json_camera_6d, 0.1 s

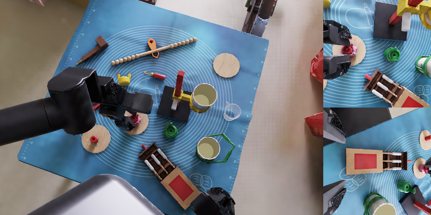R 95 276 854, -33 -12 93, 74 -65 18, 82. L -91 33 925, 28 33 90, -24 93 -27, 21. Camera 941, 0 -28 -96
{"right": {"position": [0.095, 0.276, 0.854], "rotation": [-0.582, -0.753, -0.307, 0.741, -0.647, 0.180], "gripper": 0.082}, "left": {"position": [-0.091, 0.033, 0.925], "rotation": [0.930, 0.145, -0.337, -0.243, 0.932, -0.268], "gripper": 0.021}}

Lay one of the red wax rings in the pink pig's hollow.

{"right": {"position": [0.095, 0.276, 0.854], "rotation": [-0.582, -0.753, -0.308, 0.741, -0.647, 0.181], "gripper": 0.082}, "left": {"position": [-0.093, 0.034, 0.926], "rotation": [0.930, 0.142, -0.340, -0.241, 0.933, -0.269], "gripper": 0.035}}
